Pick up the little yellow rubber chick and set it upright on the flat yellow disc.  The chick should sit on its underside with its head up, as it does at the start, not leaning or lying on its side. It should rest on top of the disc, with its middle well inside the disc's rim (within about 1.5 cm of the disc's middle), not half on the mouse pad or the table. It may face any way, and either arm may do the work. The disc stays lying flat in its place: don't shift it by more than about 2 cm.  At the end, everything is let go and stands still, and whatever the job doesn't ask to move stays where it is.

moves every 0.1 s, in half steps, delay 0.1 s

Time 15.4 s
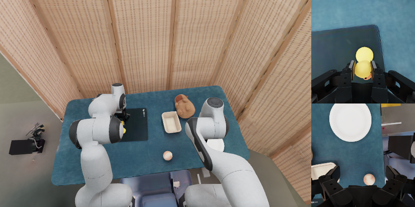C556 R568746355502600499500499400085e568660237 L439800405498594466400501507028e440673327

hold
hold
hold
hold
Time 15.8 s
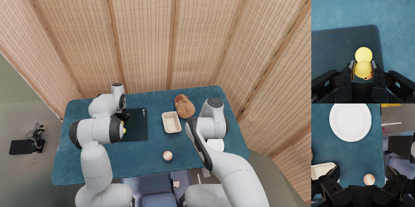C556 R568746355502600499500499400085e568660237 L438800405498594465400500507028e441673327

hold
L498516482
L496532469
L495542461
L495546463
L496542469
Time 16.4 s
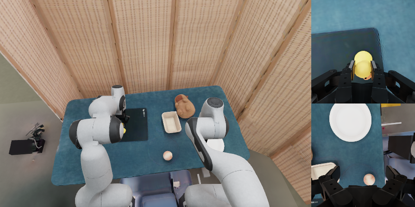C556 R568746355502600499500499400085e568660237 L438804401498593464400500507028e441673327

L497534475
L498530486
L499526494
L498526500
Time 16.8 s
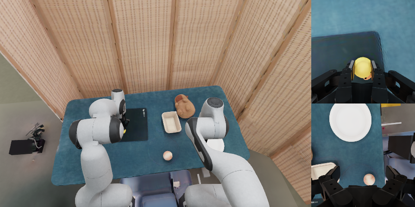C556 R568746355502600499500499400085e568660237 L438808397498593464400500507028e440673327

L498526502
L500528502
L500532504
L500528504
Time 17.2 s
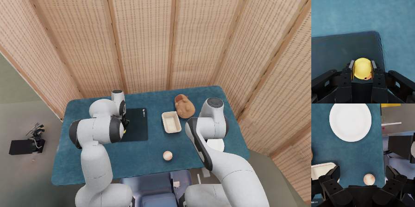C556 R568746355502600499500499400085e568660237 L438809397498593464400500507028e440673327

L500524504
L500518504
L499514506
L500512504
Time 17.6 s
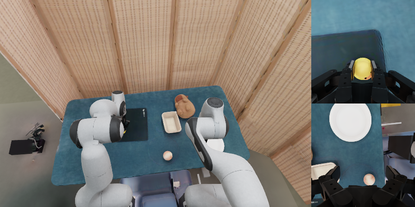C556 R568746355502600499500499400085e568660237 L438811397498593465400500507028e440674328

L498508500
L498504500
hold
hold
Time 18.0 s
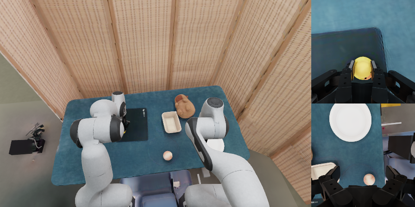C556 R568746355502600499500499400085e568660237 L438813397498594465400500507028e440674329

hold
L498498500500500500540
L498498500500500500540
L500498500500500500540
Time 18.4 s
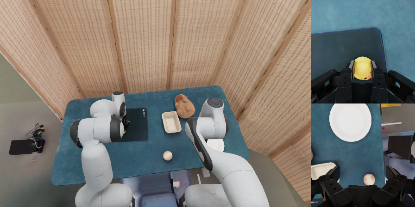C556 R568746355502600499500499400085e568660237 L438813397497594466400500507032e440674329

L500498500500500498540
L501464512500500498538
L501430524500500498526
L503386539500500498514
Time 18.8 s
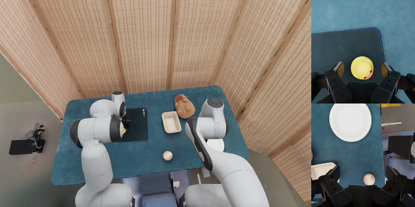C556 R568746355502600499500499400085e568660237 L437812398497594466400500507076e440674328

L506350547
L508378535
L510420519
L512466501
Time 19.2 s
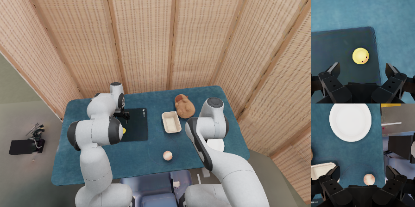C556 R568746355502600499500499400085e568660237 L436795405497594467400499506084e440670324

L513492492494500497500
L513500490494500497500
L513500492494500497500
L511500495
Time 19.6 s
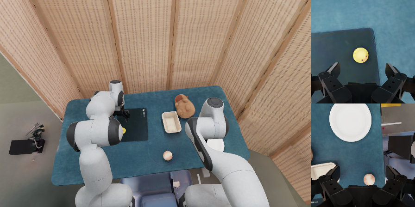C556 R568746355502600499500499400085e568660237 L437793405497594467400499506084e441669323

L508500499
L506500503
L503500504
L503500504
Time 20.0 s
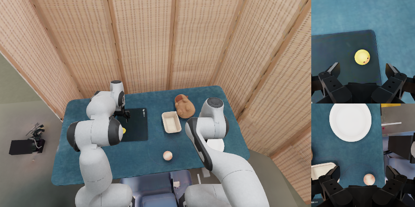C556 R568746355502600499500499400085e568660237 L437793404497594465400499507084e441669323

L503500504
L503500504
hold
hold
hold
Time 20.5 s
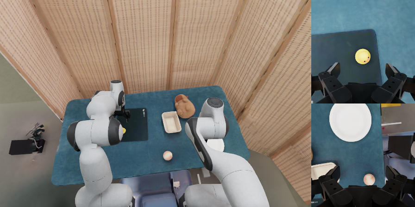C556 R568746355502600499500499400085e568660237 L438793404498594465400500506084e441670324

hold
hold
hold
hold
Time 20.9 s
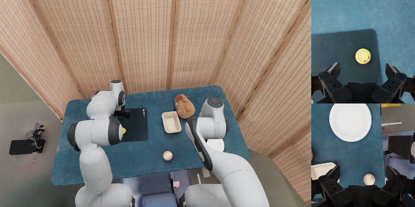C556 R568746355502600499500499400085e568660237 L438793405498594465400500506084e441670324

hold
hold
hold
hold
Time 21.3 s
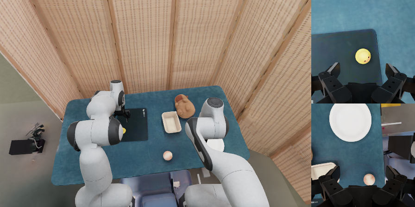C556 R568746355502600499500499400085e568660237 L438793405498594465400500506084e441670324

hold
hold
hold
hold
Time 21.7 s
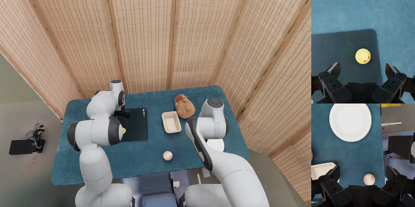C556 R568746355502600499500499400085e568660237 L438793405498594465400500506084e441670324

done
